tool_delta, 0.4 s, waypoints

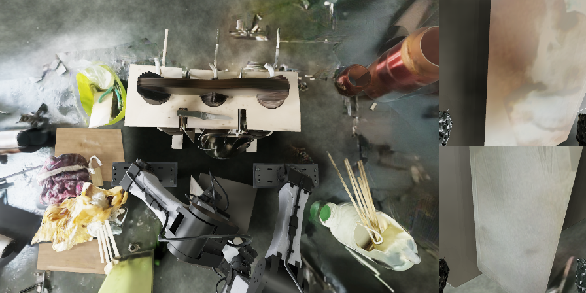R 73 942 -308, 3 100 2, 74 -4 67, 94. L -58 957 -110, 1 100 -3, -72 -1 -70, 93. Camera 1192, 0 99 13, 100 0 0

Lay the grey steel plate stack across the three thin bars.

R502503510499497504500 L498509496498500510501
